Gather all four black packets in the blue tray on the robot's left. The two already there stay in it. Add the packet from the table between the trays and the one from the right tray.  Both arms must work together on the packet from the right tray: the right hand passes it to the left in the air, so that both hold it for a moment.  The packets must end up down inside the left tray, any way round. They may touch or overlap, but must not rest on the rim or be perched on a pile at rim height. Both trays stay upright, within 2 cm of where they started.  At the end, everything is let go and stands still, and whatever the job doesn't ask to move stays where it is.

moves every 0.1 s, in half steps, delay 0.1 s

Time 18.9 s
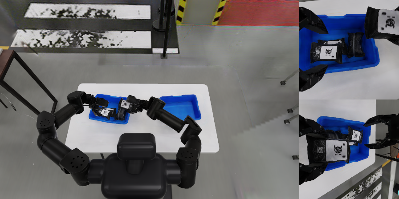C560 R463812415442574534528479594064e560754337 L415820413527595514476521405092e372723330

R492504502512496497490 L555472503507500483506
R487506495512494497490 L564468498507500481500
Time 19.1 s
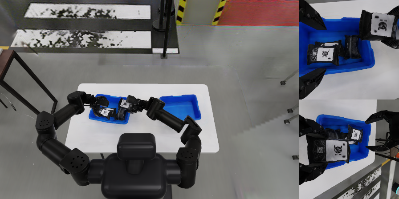C560 R463812415442573536527476593064e560754337 L419818413532594516477524406103e371723330

R489506496512496497490 L564468498508500479500
R489506496510496497490 L564466498508502479500
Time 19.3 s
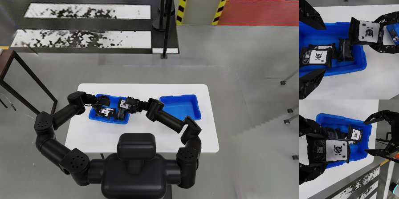C560 R461812416443572538526471592064e560754337 L425814413538591519479528406104e370723329

R488508497510494497490 L561468498508502480500
R488506497513494498490 L566466499508502480500
